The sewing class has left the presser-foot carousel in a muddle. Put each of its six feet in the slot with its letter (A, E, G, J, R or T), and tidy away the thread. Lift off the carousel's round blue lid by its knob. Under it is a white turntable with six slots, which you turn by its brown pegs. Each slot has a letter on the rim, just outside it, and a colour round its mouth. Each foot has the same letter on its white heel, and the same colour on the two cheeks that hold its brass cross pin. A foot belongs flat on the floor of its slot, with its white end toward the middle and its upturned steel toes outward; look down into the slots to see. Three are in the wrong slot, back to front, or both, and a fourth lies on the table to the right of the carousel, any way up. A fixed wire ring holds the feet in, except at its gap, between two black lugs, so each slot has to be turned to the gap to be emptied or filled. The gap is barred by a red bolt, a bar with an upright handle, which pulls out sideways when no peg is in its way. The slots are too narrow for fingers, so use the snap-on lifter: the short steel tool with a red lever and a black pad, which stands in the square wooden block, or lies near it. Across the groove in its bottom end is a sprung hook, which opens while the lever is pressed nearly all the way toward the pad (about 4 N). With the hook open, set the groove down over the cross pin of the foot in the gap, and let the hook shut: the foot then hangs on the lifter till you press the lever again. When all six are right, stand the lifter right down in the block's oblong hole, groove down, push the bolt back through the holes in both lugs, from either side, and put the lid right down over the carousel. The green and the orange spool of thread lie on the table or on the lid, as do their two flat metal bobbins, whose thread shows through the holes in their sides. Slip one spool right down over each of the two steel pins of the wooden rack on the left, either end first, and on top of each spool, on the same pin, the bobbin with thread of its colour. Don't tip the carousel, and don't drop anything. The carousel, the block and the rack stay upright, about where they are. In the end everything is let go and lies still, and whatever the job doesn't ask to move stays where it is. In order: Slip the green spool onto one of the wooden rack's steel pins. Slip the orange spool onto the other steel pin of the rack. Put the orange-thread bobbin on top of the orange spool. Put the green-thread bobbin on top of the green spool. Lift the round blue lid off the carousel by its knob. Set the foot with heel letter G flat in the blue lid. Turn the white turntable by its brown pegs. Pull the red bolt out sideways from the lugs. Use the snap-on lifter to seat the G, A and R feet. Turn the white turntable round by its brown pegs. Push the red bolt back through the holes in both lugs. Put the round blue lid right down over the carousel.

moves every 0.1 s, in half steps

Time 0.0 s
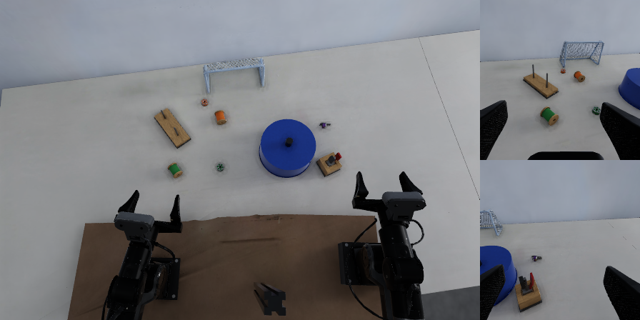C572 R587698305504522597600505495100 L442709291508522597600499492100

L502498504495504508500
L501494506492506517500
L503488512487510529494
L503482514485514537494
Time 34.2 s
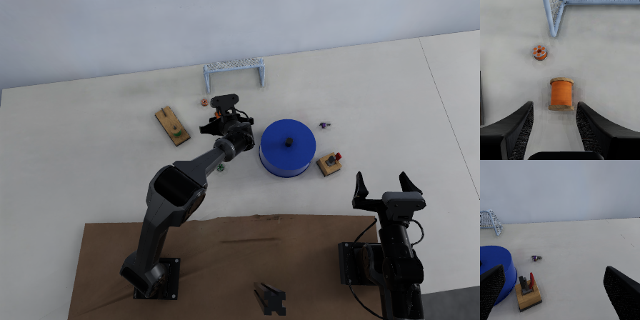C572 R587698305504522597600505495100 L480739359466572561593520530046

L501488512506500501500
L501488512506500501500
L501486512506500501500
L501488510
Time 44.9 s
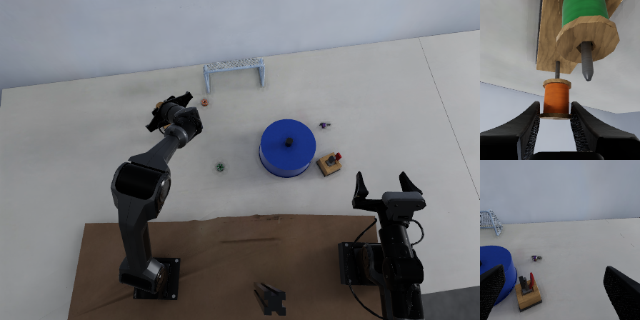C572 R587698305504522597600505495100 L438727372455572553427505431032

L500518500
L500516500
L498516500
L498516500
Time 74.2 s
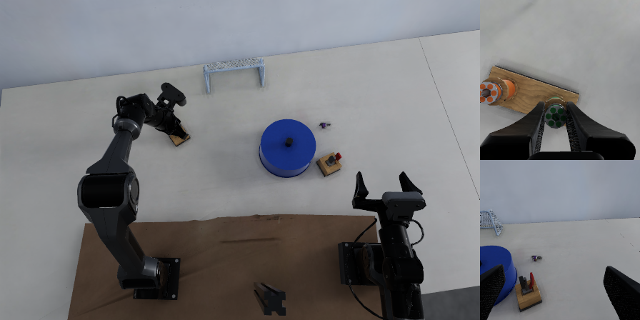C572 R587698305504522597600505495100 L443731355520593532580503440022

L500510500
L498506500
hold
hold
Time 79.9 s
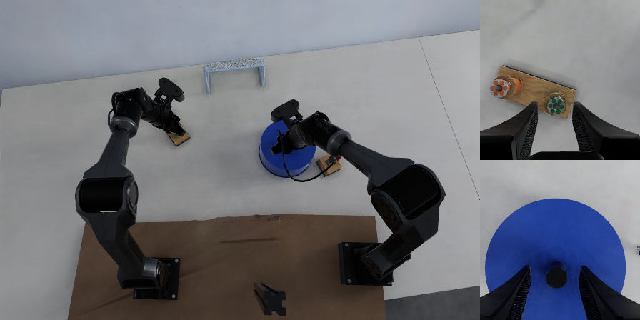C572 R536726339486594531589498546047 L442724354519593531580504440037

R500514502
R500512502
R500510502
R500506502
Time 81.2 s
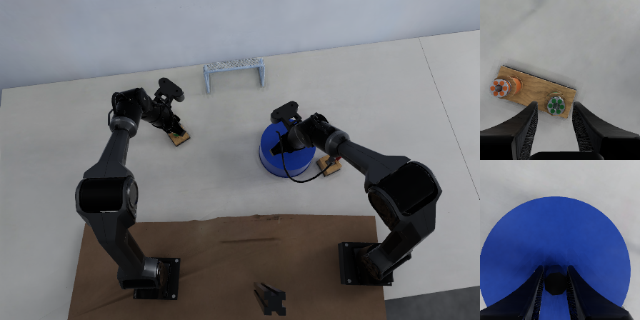C572 R536729339486594531589498546021 L442724354519593531580504440037

R500500500500500500489
R500480500
R500462500
R500432500
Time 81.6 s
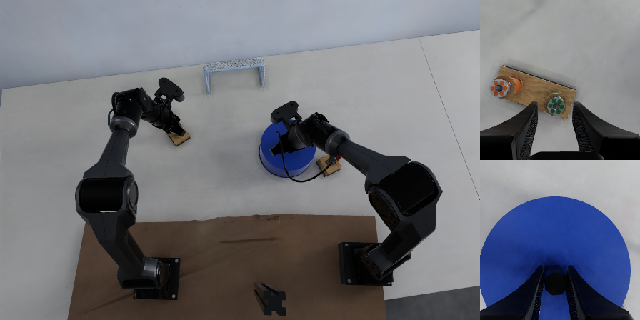C572 R536727339487595530589498546021 L442724354519593531580504440037

R498404504
R505386507504502502490
R513382507504504502490
R537398509504510502490
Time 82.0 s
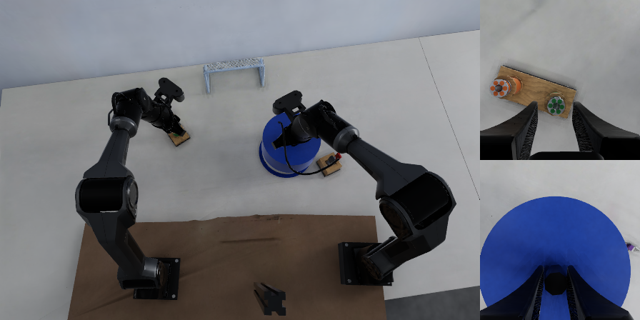C572 R537713339487595529589498545021 L442724354519593531580504440037

R559416513504518502490
R575430517504522502490
R551448513504516502490
R553452515506516503490
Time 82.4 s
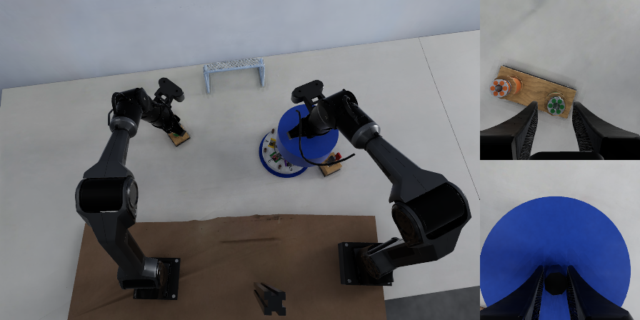C572 R547706340491595530594497535021 L442724354519593531580504440037

R563452516506518505490
R579450517506524505490
R557458513504516502490
R555464513504516502490
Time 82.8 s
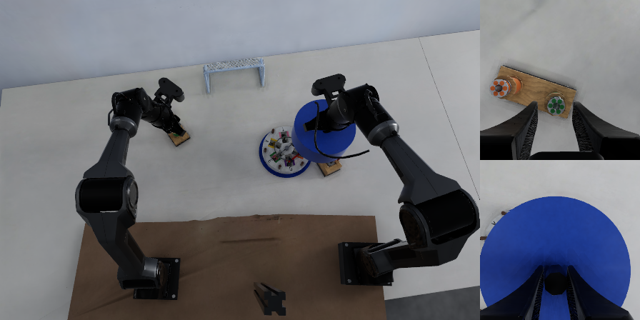C572 R558702342495595531597497524021 L442724354519593531580504440037

R563466514506518503490
R579464517506524503490
R559468513506518503490
R559472513506516503490
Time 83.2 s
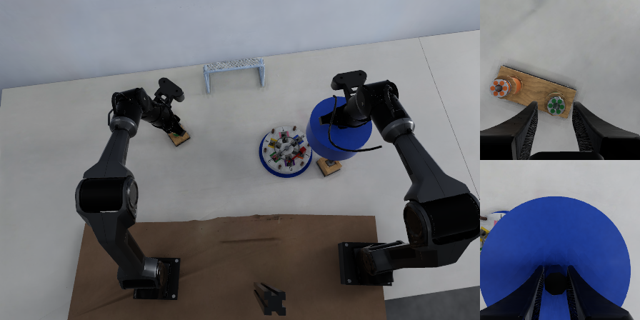C572 R569701343499595531599497513021 L442724354519593531580504440037

R567474514506518503490
R581472517506522503490
R559474513506516503490
R559476513506516503490
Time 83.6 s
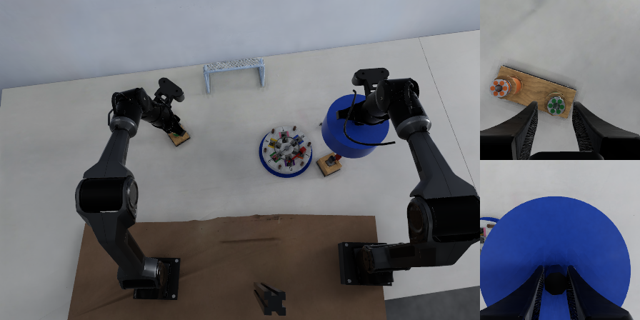C572 R580700344502595531600497502021 L442724354519593531580504440037

R567480516506520501490
R581480519506524501490
R559482515506518501490
R561486515504518500490
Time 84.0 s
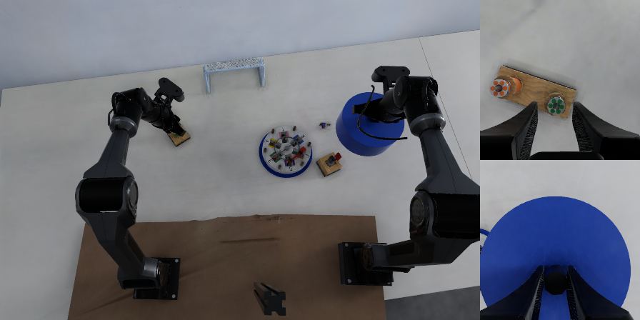C572 R590700345505595532599498490021 L442724354519593531580504440037

R569490518504520500490
R585492520506524501490
R561490515506516501490
R561494517506516501490
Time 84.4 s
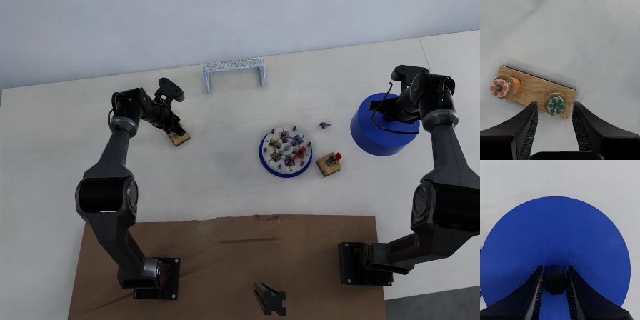C572 R601702346509595529598497478021 L442724354519593531580504440037

R568498522508518501490
R582502525508522499490
R562496522508516499490
R558502523508516499490
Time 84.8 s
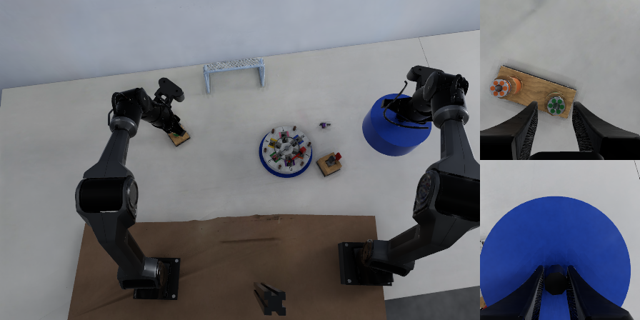C572 R611705347512595528595498469021 L442724354519593531580504440037

R564510524508518499490
R578518525508522499490
R559508519508516499490
R541522518508512499490
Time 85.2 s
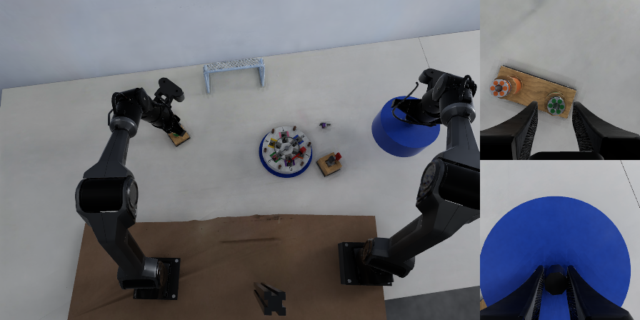C572 R620711349514595527592498460021 L442724354519593531580504440037

R527538516508508499490
R521536514508506499490
R513542507506504499490
R509538507506504499490
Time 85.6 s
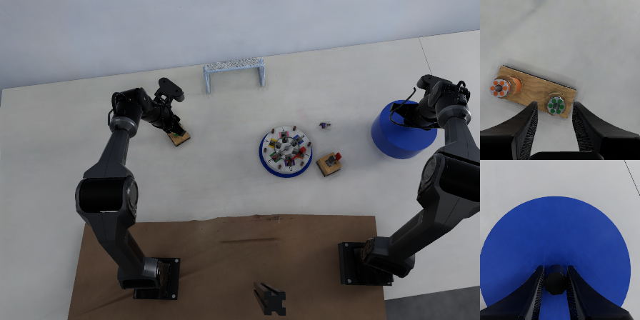C572 R622719349515595527591498459021 L442724354519593531580504440037

R507536509506504499490
R507530509506502499490
R505520508506502499490
R505514510
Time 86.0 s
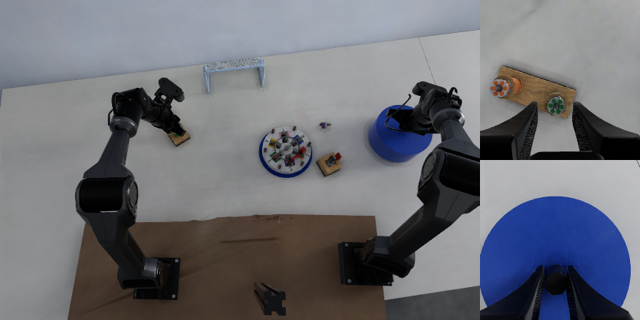C572 R623726349515595528591498458021 L442724354519593531580504440037

R505508510
R503508508
R503504508
R501506508
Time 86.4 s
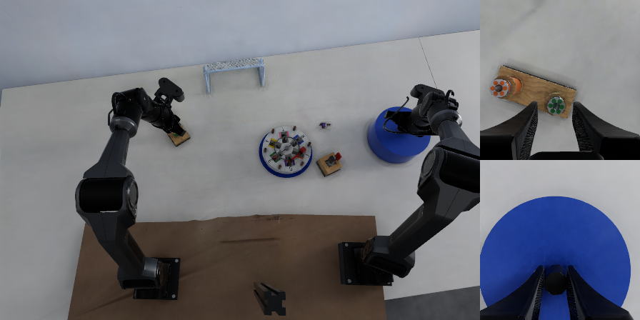C572 R623729349516595528590498457021 L442724354519593531580504440037

R501506508
R501502508
R501500506
R500500504
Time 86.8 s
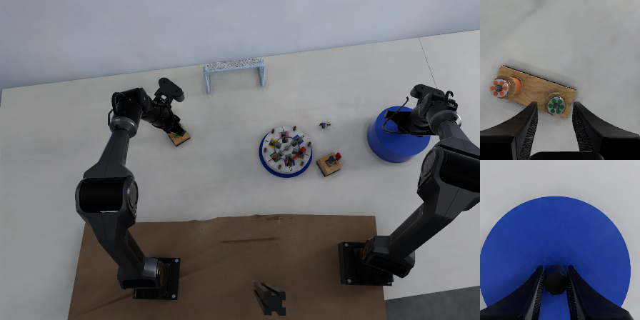C572 R623729350516594529590498457021 L442724354519593531580504440037

hold
R500500504
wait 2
R500500502502500500526 L527502490
R500500502502500500526 L554504479502498498500
R500490500500500500518 L575506470
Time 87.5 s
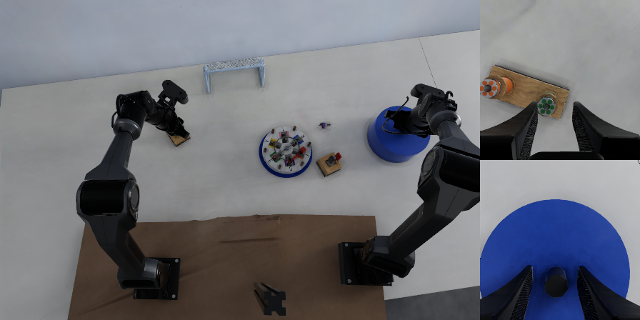C572 R624729351517594531590498457044 L446725352519593531580503440037

R498478496 L585506469
R497468494 L585504471504496496500
R498466496 L562502481504496496500
R498460500 L562502481504496496495
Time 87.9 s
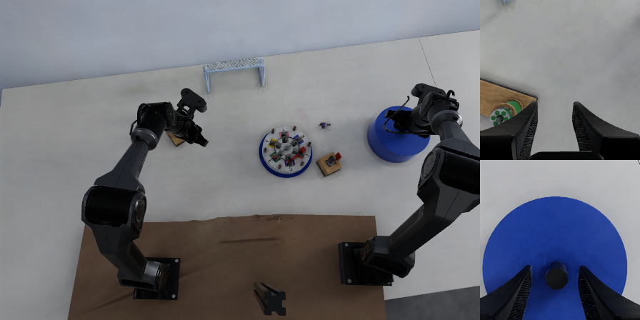C572 R623728350516594529590498457046 L459725346520593532581503441036

R500456500 L568502478504496498495
R500452498 L581504471504496498500
R500458500 L562504479
R473470506504494500500 L562504479
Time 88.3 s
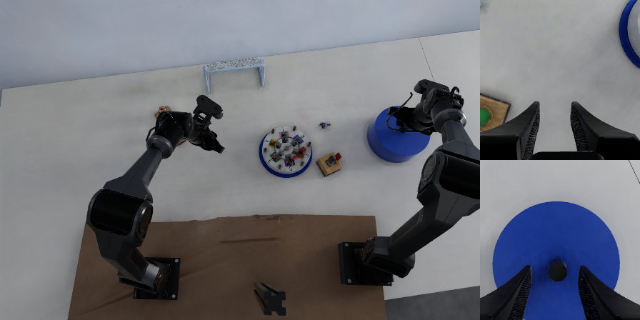C572 R623723350516594530590498457046 L470726342520592533582503442033

R447478509506490501500 L568502478504496496500
R425482511508486499500 L581504471506496497500
R439488511508490499500 L564502478504498496500
R441494511508490499505 L564502480504498496495
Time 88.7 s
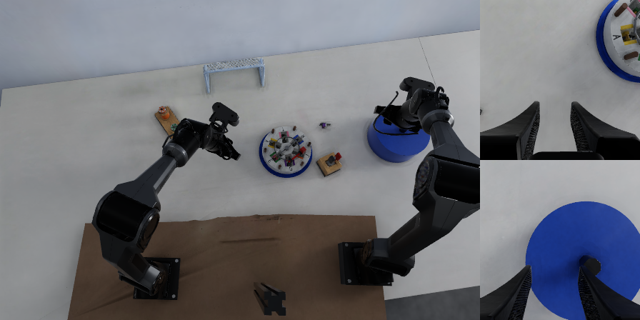C572 R612722352514593534593500463047 L481727337520592534582503443032

R439500511508490499505 L568502478504496498495
R429504512510488497500 L581504471504496496500
R445502511508488497500 L564504478
R447504511508488497500 L564508480504496498500
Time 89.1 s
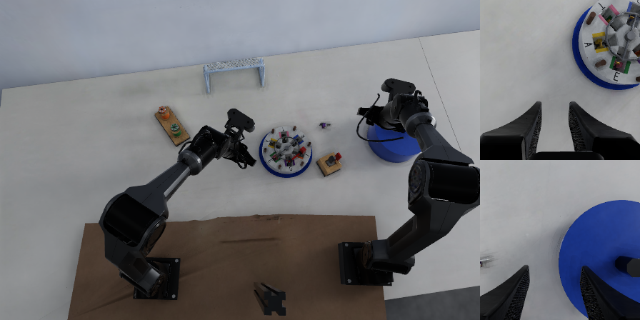C572 R602724354512591539595501469050 L492726332521591536583503445029

R443506513508488497500 L570510476
R431510514510486497500 L583512471504496496500
R445506511508488497500 L566508482
R447512511508490497500 L568506482504498496495
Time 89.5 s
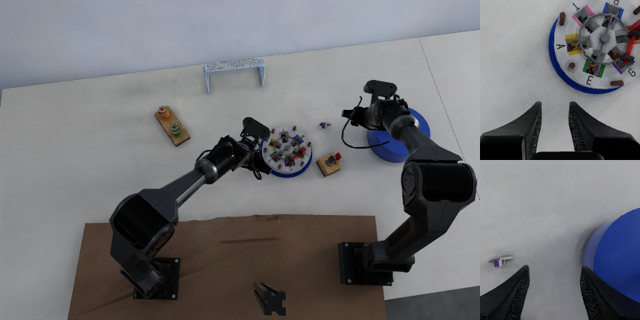C572 R591726356510589544597501475050 L502728327520591537584503446028

R443518511508488497500 L574506480504498496495
R435524512508488497500 L587508474
R449520508504490496500 L568508480
R449524510504490496500 L554508485502498498500
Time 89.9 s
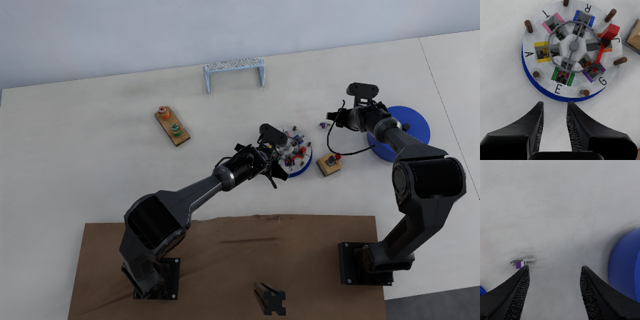C572 R582730358508587548598501481050 L513728324521589539585503447024

R449528510506488497500 L541508488
R449530510506490497500 L537508487
R455528508504490496500 L533508489500498500500
R471518506504494496500 L525506492
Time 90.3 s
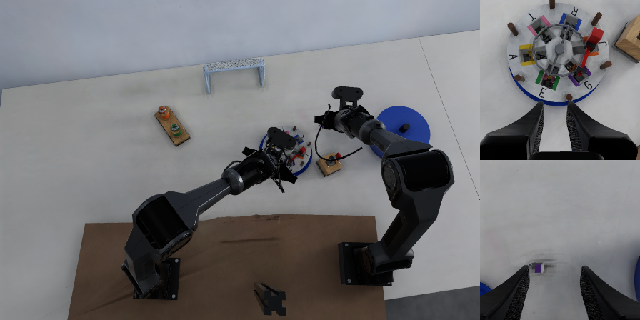C572 R573735360507585551599501486050 L518729322521589540586503448024

R480514504502494496500 L521506494
R484514503502494498500 L516506495
R486514503 L516508495
R488514501 L514508495
